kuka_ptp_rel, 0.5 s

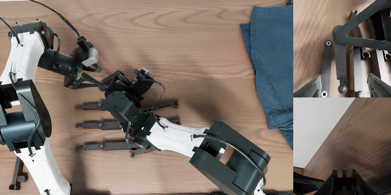R joints 56 114 61 28 37 74, 378 113 131, 91 25 -34, -14 -58 -80, 21. L joints 7 126 101 -84 49 98, 377 177 135, -10 -78 -62, -97 -6 23, 52. Camera 30 19 907, 34 1 -94, -2 -100 -2

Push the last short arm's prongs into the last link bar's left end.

R: PTP_REL {A1 0.02, A2 0.25, A3 -0.23, A4 1.09, A5 -0.13, A6 1.21}
R: GRIP(9.5)
L: GRIP(52.4)
